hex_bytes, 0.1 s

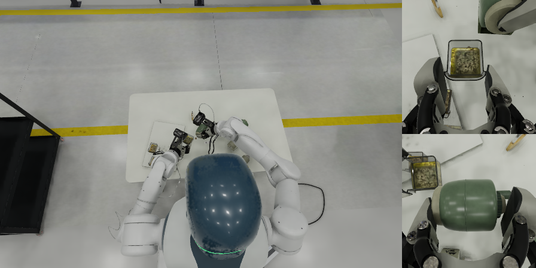R 27 1146 535, -56 77 30, 53 5 85, 88. L -63 1167 473, 40 54 74, 88 -1 -47, 53. Camera 1298, 2 91 41, 100 -2 0

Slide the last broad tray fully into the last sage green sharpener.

81C82F80D82180C802A1480E8787DE7F57FF80FB8A
